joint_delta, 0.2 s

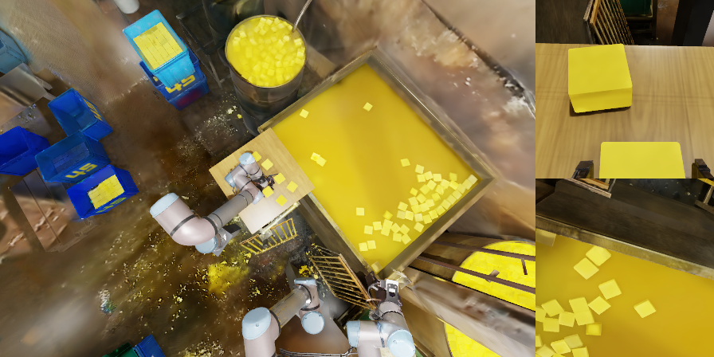R joints 44 -127 110 -94 -69 -40, 375 -409 1071, 49 0 -87, 2 100 1, 88. L joints 79 -78 122 -127 -129 -80, 433 236 741, -20 -59 -78, -95 31 1, 67. Camera 323 160 2077, 13 9 -99, 57 -82 0

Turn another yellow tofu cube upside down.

L432442508492651410499
